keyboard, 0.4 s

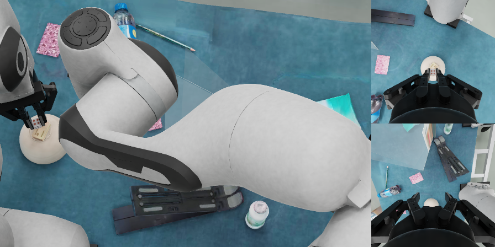R -133 986 382, 0 100 -1, -18 -1 -98, 72. L -313 1115 433, 8 96 -29, -94 -2 -33, 16. Camera 1219, 0 93 36, 100 0 0

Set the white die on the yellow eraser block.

R> a1 f1 w1 x1 L> f2 x16
